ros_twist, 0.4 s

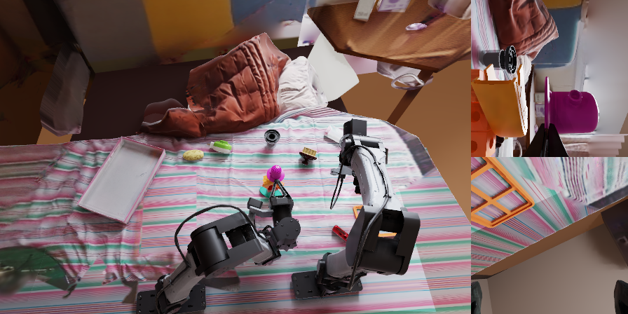R 246 -421 176, -6 -70 -71, 87 -38 31, 93. L 280 -121 137, 100 -4 1, -1 3 100, 1. Camera -95 31 943, 52 -4 -85, -11 -99 -2

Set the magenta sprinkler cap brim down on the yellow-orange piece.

right_twist: {linear: {x: 0.000, y: 0.000, z: 0.000}, angular: {x: 0.00, y: 0.00, z: 0.00}}
right_gripper: {position: 0.094}
left_twist: {linear: {x: 0.000, y: 0.000, z: -0.017}, angular: {x: 0.00, y: 0.00, z: 0.00}}
left_gripper: {position: 0.000}
